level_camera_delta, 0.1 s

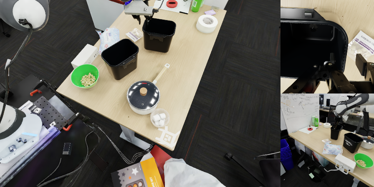R 16 603 766, 12 98 14, -97 9 22, 40. Camera 781, -1 89 45, 100 1 0

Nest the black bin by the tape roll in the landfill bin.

R502518502500500500501
